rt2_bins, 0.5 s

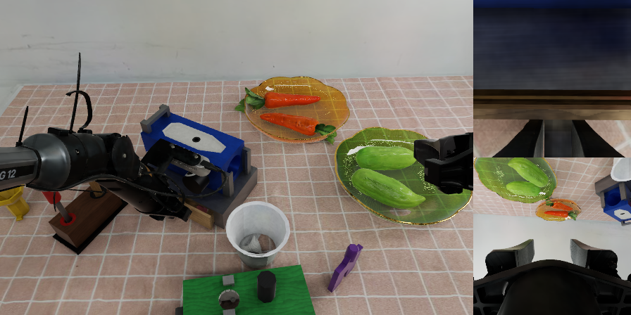R 277 -205 270, 84 13 -53, -15 99 0, 51. L 379 154 26, 30 -18 -94, -52 -85 0, 14. Camera 13 19 529, 70 1 -71, -1 -100 -3

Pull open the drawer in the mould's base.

0 128 128 128 128 128 128 124 104 142 128 128 128 128 255
